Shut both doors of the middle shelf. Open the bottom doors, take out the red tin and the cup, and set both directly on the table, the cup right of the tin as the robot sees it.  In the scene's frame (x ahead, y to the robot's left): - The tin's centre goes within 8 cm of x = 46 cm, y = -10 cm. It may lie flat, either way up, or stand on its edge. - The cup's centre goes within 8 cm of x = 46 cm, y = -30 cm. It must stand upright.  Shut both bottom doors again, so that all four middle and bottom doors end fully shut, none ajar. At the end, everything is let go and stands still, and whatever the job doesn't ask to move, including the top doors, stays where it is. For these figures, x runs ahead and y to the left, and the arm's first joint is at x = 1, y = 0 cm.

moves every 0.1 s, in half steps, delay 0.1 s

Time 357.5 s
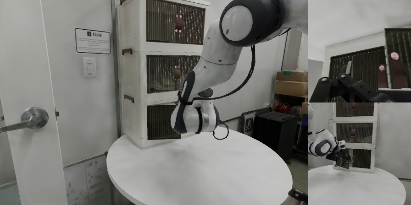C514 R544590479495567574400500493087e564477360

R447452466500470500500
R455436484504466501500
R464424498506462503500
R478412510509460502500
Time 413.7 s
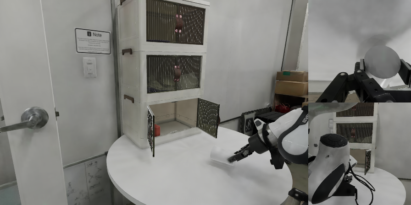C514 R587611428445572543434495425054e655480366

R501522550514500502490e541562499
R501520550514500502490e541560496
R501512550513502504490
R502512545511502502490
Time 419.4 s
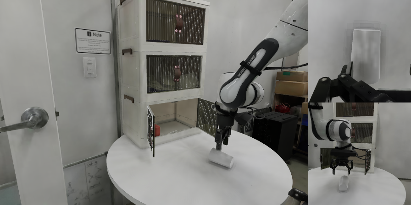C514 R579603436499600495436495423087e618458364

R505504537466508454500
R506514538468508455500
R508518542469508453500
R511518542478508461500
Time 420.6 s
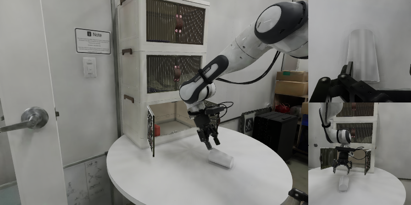C514 R574604439536583458434491426087e598483380

R528492525508504485500
R530492524508504485500
R528494523508504485500
R528494523508504485500
R529494521508504485500
R529494521508504485500
R529494521508504485500
R529494521508504485500
R529494521508504485500
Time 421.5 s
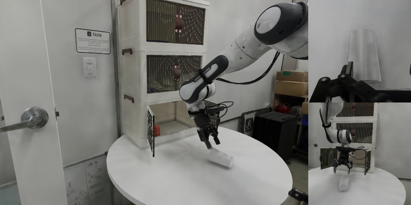C514 R574604439536583458433492426087e598484380

R524494519505504488500
R515496513504502493500
R505500507
R502500504
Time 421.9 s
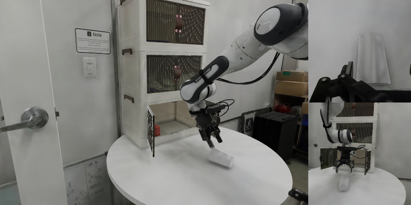C514 R578603442539583460432497427087e598484380

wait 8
R501518499
R503536497
R503554497
R503562500
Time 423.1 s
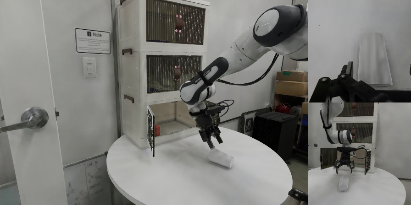C514 R578605441541582460432498427087e597486381

R500552503
R499546504503498503500
R497536506
R496532507
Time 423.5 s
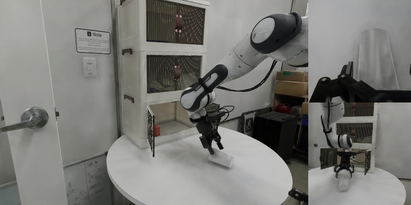C514 R579612440542581459432498426087e597490382

R496528507
R496524507
R496522507
R497522506
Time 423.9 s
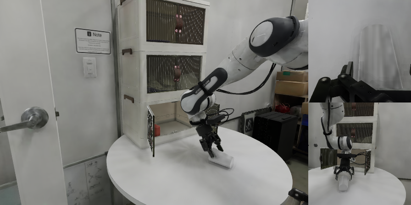C514 R580615440542581459433498426087e597492383

R499522504
R499522504
R499518504
R496514504
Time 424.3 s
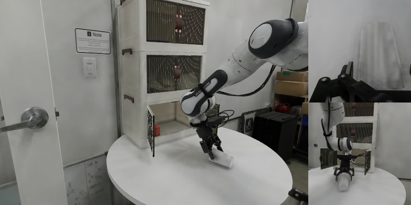C514 R580618440542581459433498426087e597493383

R495510506
R495506506
R495506506
R495506506
R495506506
R495506506
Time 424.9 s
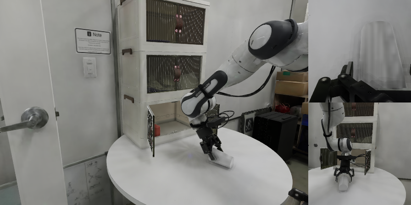C514 R580618440542581459433498426087e597493383

R496504504
hold
hold
hold
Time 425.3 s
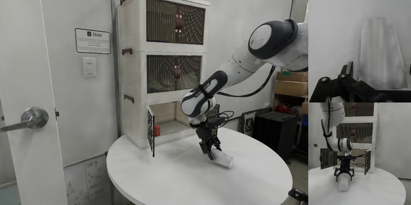C514 R579619441541582461433498426087e597493383

R503500497
R501500496
R501500496
R501500496
R501500496
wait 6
R500498500500500500460
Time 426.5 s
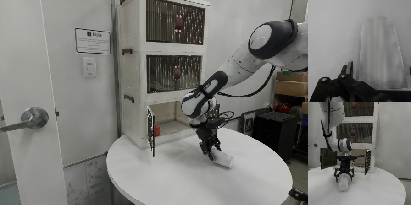C514 R579619441541582461433498426087e597493383

R500498500500500500460
R500498500500500500460
R500498500500500500460
R500498500500500500460
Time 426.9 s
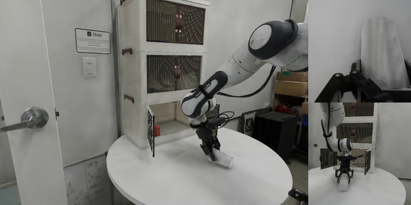C514 R579619441541582461433498426064e597493383

R500498500500500500460
R500498500500500500460
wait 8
R500464497506500505490
R501430496511500512490
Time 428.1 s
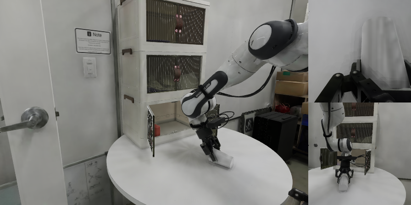C514 R579619441541582461433498426063e598492383

R505400491518500519490
R511378485523500526490
R522390482529504531490
R531412477532506537490
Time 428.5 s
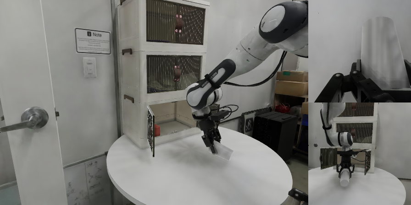C514 R580609444533589470433500426063e603480379

R535438473532508539490
R537454471532506542490
R534462474533506544490
R532462480535504542490
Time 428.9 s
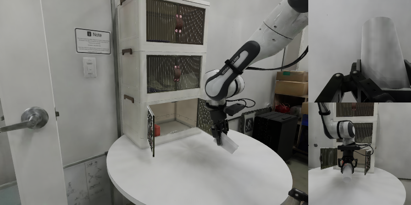C514 R585600444515598487430501429063e614463369

R532460486536504541490
R532460491536504541490
R535466497537504539490
R537472504539504538490
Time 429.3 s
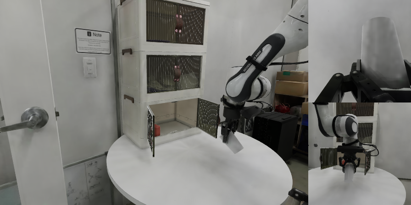C514 R590597444494600506427499432063e624455360

R542480511540504536490
R543488515542504537490
R547496523543506536490
R544504532543506539490e637568497
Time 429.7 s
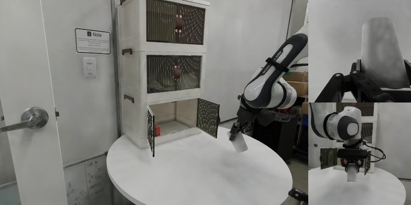C514 R597594444477594526425500434063e635454355

R543512539545506540490
R541516545546506542490
R542518549546506542490
R541518553549506541490
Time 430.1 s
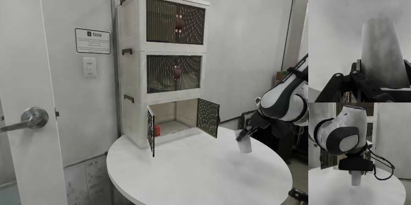C514 R605595446465582545422500438063e653463352

R531532549540506533490
R521544548531504525490
R511550548522502517490
R504544547518500510490
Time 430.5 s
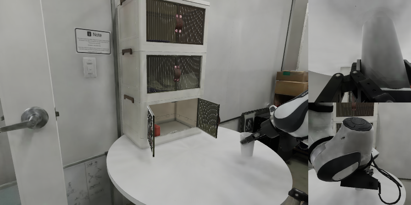C514 R610599447455568558420498440063e672481348

R506542541512500505490
R510540533510500501490
R513538528507500498490
R514536523506498497490
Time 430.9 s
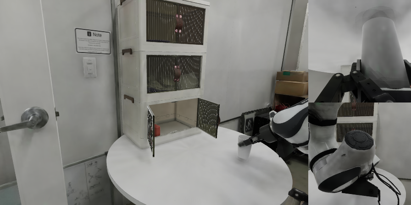C514 R609604450452564561420496441063e677491349

R512530522506498497490
R510532522507498495490
R511534521507498495490
R511536521506498497490
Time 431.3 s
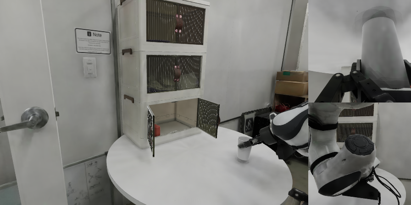C514 R609606450452563561419496441063e678493349

R509532519504498496490
R511526521504498496490
R511522521504498496490
R511520521505498494490
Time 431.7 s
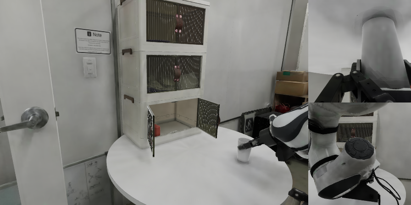C514 R609607450452563561419496441063e678495349

R509520519505498494490
R509520519504498496490
R511520518504498496490e503526506
R511520518504498496490
R512520519
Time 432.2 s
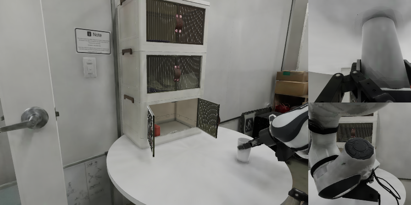C514 R609607450452563561420497440063e678495350

R512520519
R512518519
R514518518
R514518518
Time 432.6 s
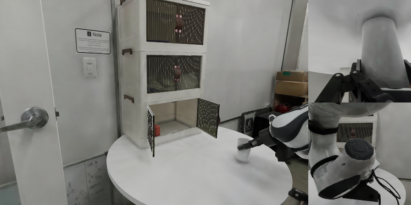C514 R609608450452563561420497440063e678496350

R514518518
R514518518
R514518518
R509516517
R505512512
R500508508
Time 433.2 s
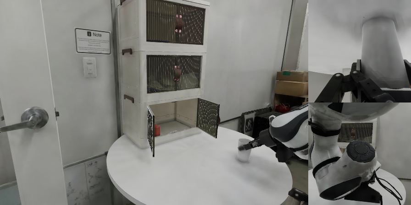C514 R610609452453563562420499440063e678497350

R502508504
R500508503
R501508501
R501508501
R501508501
R501508501
R500506500
R499502499
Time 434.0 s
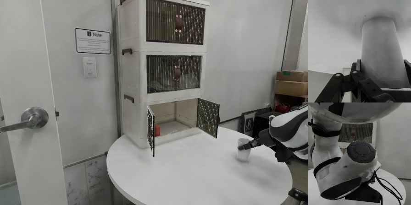C514 R610609452453562562420499440063e678498350

R498502496500500500524
R498504496500500500524
R498502496500500500524
R498502496500500500517
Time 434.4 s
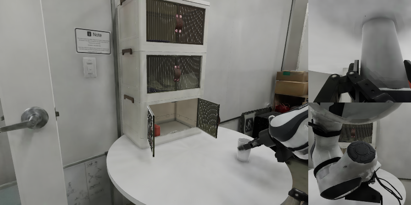C514 R610609452453562562420499440075e678498350

R500500497500500500507
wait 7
R504460493496500496500
R507424490491502492500
R509388484485502489500
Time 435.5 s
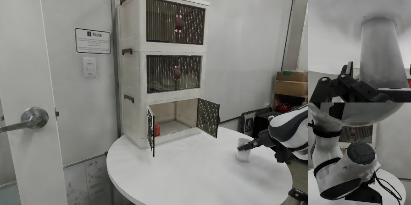C514 R610608453453562562420499440087e678496350

R510366477479502487500
R487370464474504484500
R465386455471508482500
R438422452471512482500
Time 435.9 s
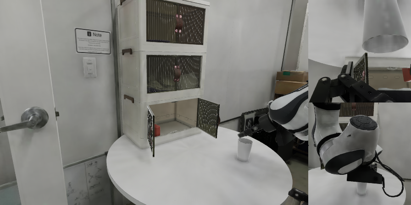C514 R610591454455565561419499441087e672480347

R418452456474514484500
R408470465477514484500
R437478478485512487500
R443480486489514488500
